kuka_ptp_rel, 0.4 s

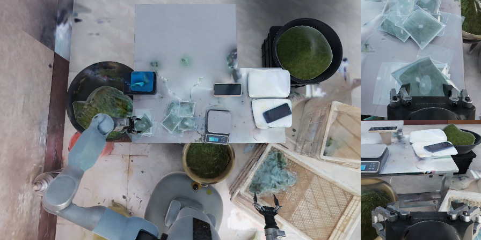R joints -111 77 73 136 18 -33 -38, 297 -336 133, 78 20 -59, 26 -97 1, 104. L joints 98 19 -31 -82 -54 -3 50, 409 472 83, 18 -38 -91, -91 -42 0, 66. Camera 420 199 1253, 9 5 -99, 35 -94 -1

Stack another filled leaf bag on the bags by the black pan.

L: PTP_REL {A1 1.71, A2 -0.16, A3 -1.54, A4 0.28, A5 0.39, A6 0.26, A7 -0.26}
L: GRIP(90.2)
